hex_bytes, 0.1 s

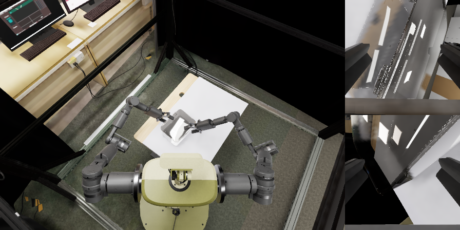R 130 1286 533, -76 65 1, 65 76 -1, 78. L -3 1287 613, 78 61 -12, 61 -79 -9, 78. Camera 1387, 1 89 46, 100 -1 0

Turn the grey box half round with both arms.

8177EF80B8008008000007EC811808800800800000
